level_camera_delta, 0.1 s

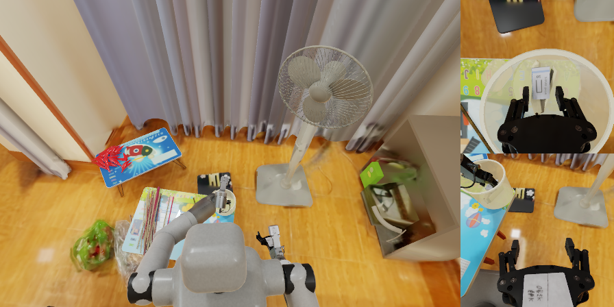R 196 1296 377, -17 57 81, 98 -1 20, 70. L -25 1425 596, 4 93 37, 99 0 -11, 40. Camera 1482, 1 84 55, 100 -1 0

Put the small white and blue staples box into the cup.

L502499500500500500501
